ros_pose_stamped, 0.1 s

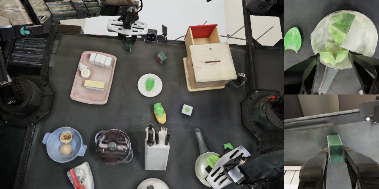R -266 -91 36, -2 0 -100, 9 100 -1, 21. L 187 244 49, -1 3 -100, 69 -72 -3, 48. Camera 168 -21 748, -29 0 -96, -6 100 2
right_pose: {position: {x: -0.2661, y: -0.0906, z: 0.0356}, orientation: {x: -0.047, y: -0.999, z: 0.003, w: 0.012}}
right_gripper: {position: 0.0210}
left_pose: {position: {x: 0.1866, y: 0.2444, z: 0.0494}, orientation: {x: -0.928, y: -0.373, z: -0.002, w: 0.017}}
left_gripper: {position: 0.0480}

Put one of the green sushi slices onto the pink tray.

right_pose: {position: {x: -0.2620, y: -0.0939, z: 0.0540}, orientation: {x: -0.055, y: -0.998, z: 0.011, w: 0.005}}
right_gripper: {position: 0.0000}
left_pose: {position: {x: 0.1686, y: 0.2397, z: 0.1110}, orientation: {x: -0.934, y: -0.356, z: -0.005, w: 0.007}}
left_gripper: {position: 0.0247}
